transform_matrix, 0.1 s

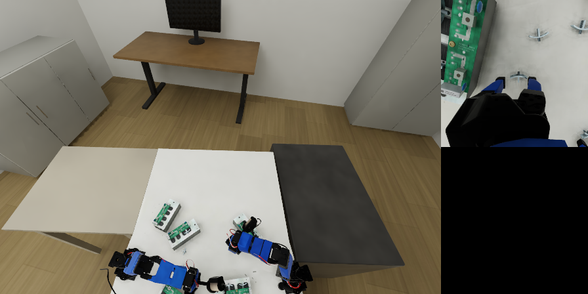R 91 -86 23, 0 1 -100, -70 -71 0, 35. L -37 53 31, 0 0 -100, 99 -11 0, 35. Camera -80 -37 876, 64 3 -77, 7 -100 1
right matrix: 0.709 -0.705 -0.002 0.091 -0.705 -0.709 0.006 -0.086 -0.006 -0.003 -1.000 0.023; gripper: 0.035
left matrix: 0.112 0.994 -0.003 -0.037 0.994 -0.112 0.001 0.053 0.001 -0.003 -1.000 0.031; gripper: 0.035

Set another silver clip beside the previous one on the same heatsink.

right matrix: 0.708 -0.706 -0.002 0.092 -0.706 -0.708 0.008 -0.088 -0.007 -0.004 -1.000 0.019; gripper: 0.036
left matrix: 0.111 0.994 -0.006 -0.033 0.994 -0.111 -0.017 0.053 -0.017 -0.004 -1.000 0.022; gripper: 0.036
